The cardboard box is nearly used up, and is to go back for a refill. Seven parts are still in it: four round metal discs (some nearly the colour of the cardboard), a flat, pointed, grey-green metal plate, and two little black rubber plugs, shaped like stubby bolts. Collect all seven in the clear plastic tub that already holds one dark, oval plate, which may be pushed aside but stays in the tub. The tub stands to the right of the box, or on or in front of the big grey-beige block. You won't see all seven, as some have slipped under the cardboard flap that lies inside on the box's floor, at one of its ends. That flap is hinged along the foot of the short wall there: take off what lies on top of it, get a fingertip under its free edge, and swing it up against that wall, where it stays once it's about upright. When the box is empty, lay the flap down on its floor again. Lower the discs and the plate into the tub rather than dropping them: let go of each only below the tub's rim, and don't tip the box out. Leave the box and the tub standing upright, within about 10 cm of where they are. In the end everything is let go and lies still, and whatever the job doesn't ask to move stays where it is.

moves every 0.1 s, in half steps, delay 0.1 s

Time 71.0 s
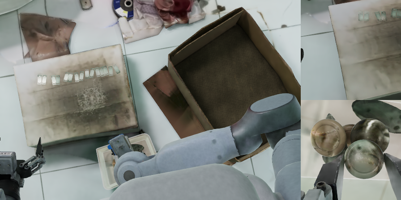C580 R486850263494599511588500547041e574752279 L418795279500556583600500500101e434710137

R502476502
R513450520500492500500
R523432543502486500500
R541424578506472501500
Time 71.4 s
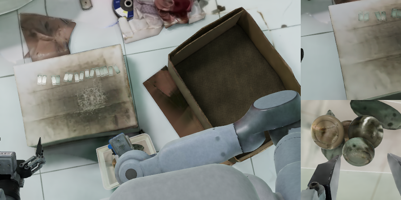C580 R488843266494599510586499551045e579748284 L418795279500556583600500500101e434710137

R551424594506458503500
R564430613508446501500
R564436613508440501500e570370589
R562442610508438499500e561360580
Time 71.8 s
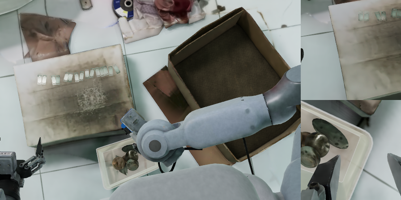C580 R499830284488599510561499579045e591729298 L418795279500556583600500500101e434710137

R564444611511436498500
R565450603511438498500
R571454608511436498500e503308562
R576462611511436496500e504332535
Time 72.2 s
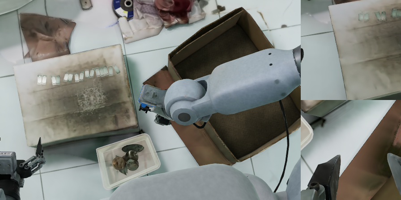C580 R509820302482598508518495598045e597698311 L418795279500556583600500500101e434710137

R579466617511440496500
R581476618511440496500
R582482624511440496500
R585490629509446495500e488424500
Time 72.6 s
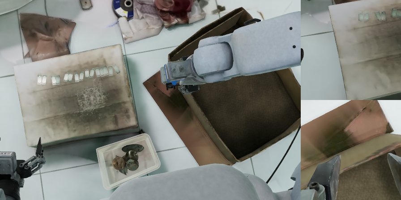C580 R523815323479598505472489595045e597674315 L418795279500556583600500500101e434710137

R585494632509450497500e488452500
R578498623509462497500
R572502612507474497500
R552506586504486499500
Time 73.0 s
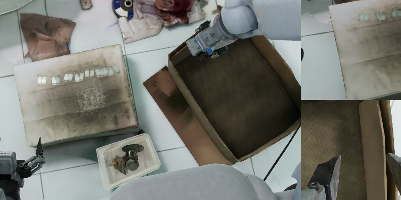C580 R536815343478598502446486583045e595666315 L418795279500556583600500500101e434710137

R544508573
R527514541
R516514525e504522501
R505510507e506516499
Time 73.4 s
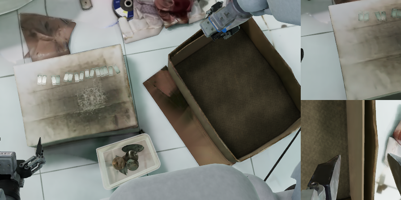C580 R543817355479598503443485581045e595668315 L418795279500556583600500500101e434710137

R499502504
hold
hold
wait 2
R500514500500502500484
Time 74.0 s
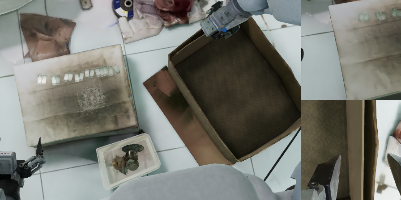C580 R543818355479598503443485581045e595670315 L418795279500556583600500500101e434710137

R500526500500502500484
R500546498500500500488
R498558500
R503552492502500500500
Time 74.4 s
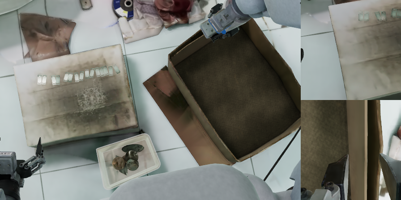C580 R543825356479598504444485581029e595675316 L418795279500556583600500500101e434710137

R508538487506500503500
R520526469514500511500
R536524447522500516500
R543536426525500519500e592532451
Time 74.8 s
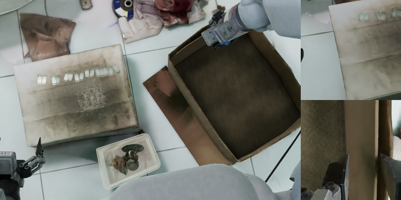C580 R545830354473595513445474579029e598680314 L418795279500556583600500500101e434710137

R538544423528500523500e587552446
R531554428528502525500
R531562436528500523500
R527572450527500521500
